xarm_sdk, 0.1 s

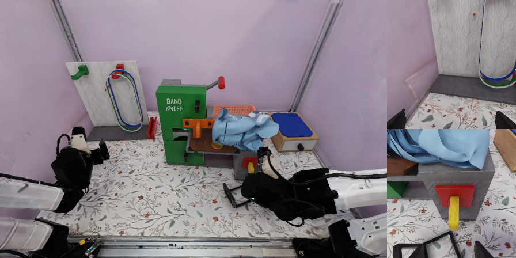R 189 -189 138, 84 8 -54, 4 -100 -8, 50. L 327 406 161, 96 27 -5, 27 -96 -6, 94. Camera -174 6 647, 77 1 -64, 0 -100 -1
right.set_servo_cartesian([188.7, -189.0, 137.9, -171.9, -56.8, -4.2])
right.set_gripper_position(453)
left.set_servo_cartesian([327.3, 405.6, 161.3, -127.5, -85.3, -36.7])
left.set_gripper_position(850)

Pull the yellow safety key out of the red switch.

right.set_servo_cartesian([197.4, -191.4, 136.7, -172.0, -57.4, -4.0])
right.set_gripper_position(452)
